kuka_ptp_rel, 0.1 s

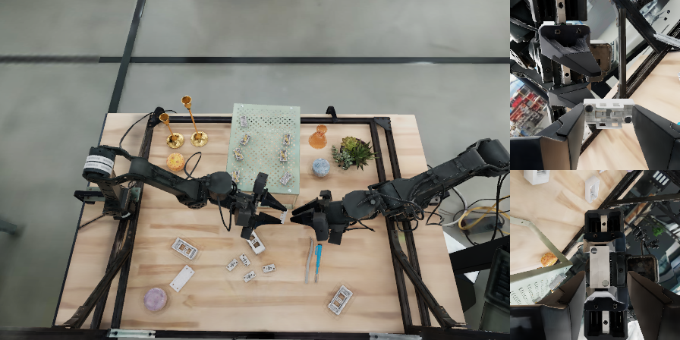R joints 20 68 41 2 18 -123, -77 -90 226, 0 92 -38, -66 29 70, 31. L joints -3 106 50 53 14 47, -70 -50 210, -30 -95 -4, -65 23 -72, 36. Camera -310 10 1022, 42 1 -91, 1 -100 -1

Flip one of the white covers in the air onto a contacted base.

R: PTP_REL {A1 -0.74, A2 0.98, A3 -0.40, A4 2.08, A5 -0.38, A6 -0.55}
R: GRIP(31.2)
L: GRIP(0.0)
